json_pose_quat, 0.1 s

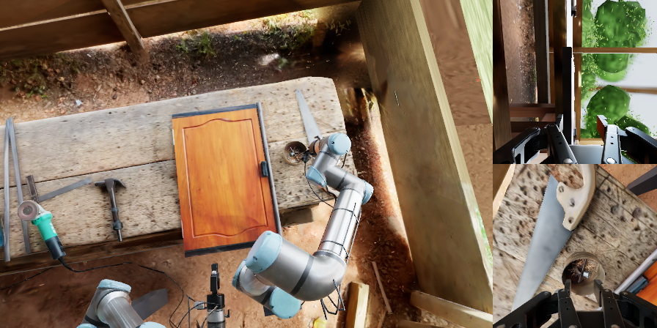R 562 -585 140, 22 14 -96, -55 84 0, 40. L 162 -107 34, 99 -13 0, 0 -1 100, 57. Camera 227 -255 1457, 24 -4 -97, -18 -98 0
{"right": {"position": [0.562, -0.585, 0.140], "rotation": [0.128, -0.283, 0.950, 0.036], "gripper": 0.040}, "left": {"position": [0.162, -0.107, 0.034], "rotation": [0.529, 0.533, 0.466, 0.467], "gripper": 0.057}}

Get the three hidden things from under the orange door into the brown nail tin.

{"right": {"rotation": [0.129, -0.283, 0.950, 0.035]}, "left": {"position": [0.162, -0.108, 0.035], "rotation": [0.530, 0.533, 0.468, 0.465], "gripper": 0.056}}
